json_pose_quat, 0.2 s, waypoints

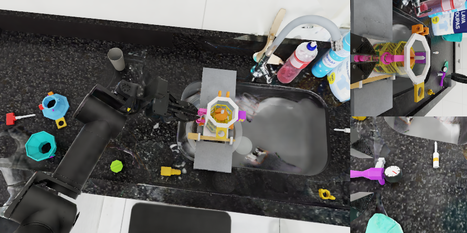R 306 -615 83, 19 27 -94, 13 -96 -24, 60. L 427 16 88, 0 -87 -49, -100 0 0, 10. Camera 160 48 884, 31 4 -95, 12 -99 0
{"right": {"position": [0.306, -0.615, 0.083], "rotation": [0.130, -0.984, -0.055, -0.106], "gripper": 0.060}, "left": {"position": [0.427, 0.016, 0.088], "rotation": [0.355, 0.609, -0.613, 0.356], "gripper": 0.010}}

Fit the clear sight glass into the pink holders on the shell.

{"right": {"rotation": [0.130, -0.984, -0.055, -0.107]}, "left": {"position": [0.428, 0.016, 0.084], "rotation": [0.354, 0.609, -0.613, 0.357], "gripper": 0.000}}
